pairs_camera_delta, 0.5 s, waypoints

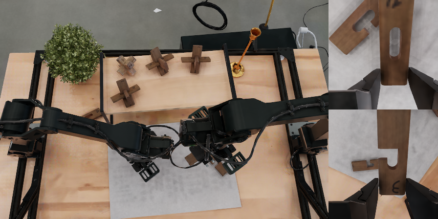R 130 101 760, -7 35 93, -57 -78 25, 28. L -91 156 885, -3 35 94, 60 76 -26, 28. Camera 926, 1 -35 -94

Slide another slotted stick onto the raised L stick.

R: position x=+0 y=+0 z=+0 rotation rx=+0.0 ry=+0.2 rz=+0.5 grip=-28 | L: position x=+39 y=+12 z=-41 rotation rx=-3.8 ry=+24.3 rz=-22.8 grip=-28
